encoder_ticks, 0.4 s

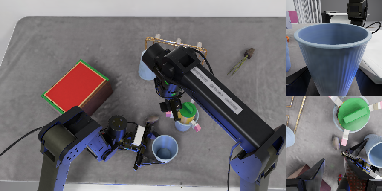R joints 41 113 118 -85 3 117, 314 -48 195, 10 6 -99, -97 -22 -11, 33. L joints -39 123 34 69 64 19, 186 -51 47, -25 -96 -14, -97 25 1, 69. Camera 1 -6 864, 44 3 -90, 2 -100 -3
2516,3334,3386,1080,2078,3384,33,1601,3449,2440,2834,2777,2269,69

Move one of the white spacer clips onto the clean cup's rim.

2502,3347,3365,1056,2065,3468,32,1601,3449,2440,2834,2777,2269,28
